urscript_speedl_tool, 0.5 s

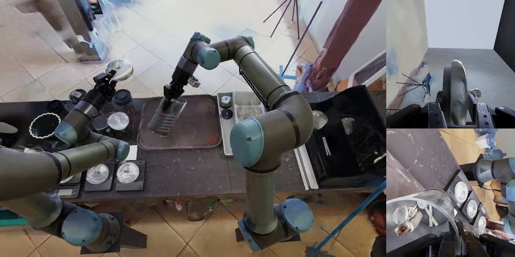R -114 796 587, -49 71 -50, -50 -70 -50, 5. L -324 683 643, 39 0 92, 0 -100 0, 37. Camera 1059, 0 87 50, 100 0 0

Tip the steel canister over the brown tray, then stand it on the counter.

speedl(in_tool([0.001, -0.016, 0.016, -0.24, 0.00, -0.01]), a=5) # right
rq_move(255) # right
speedl(in_tool([0.000, 0.000, 0.000, 0.00, 0.00, 0.00]), a=5) # left
rq_move(254) # left
